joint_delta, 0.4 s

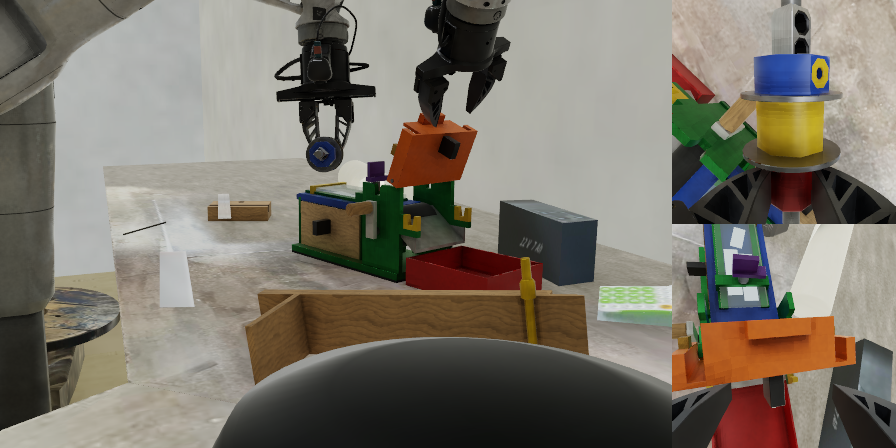R joints 32 -65 -55 -43 78 -13 77, 589 -174 254, 16 57 -81, 95 12 27, 64. L joints 139 88 -137 -71 -66 14 -69, 445 -44 189, -2 -15 -99, -88 47 -5, 26. Camera 49 -1060 294, 37 91 -19, 93 -37 0

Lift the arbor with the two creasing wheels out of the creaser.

R500500500500500500500501 L436500511387390713502483
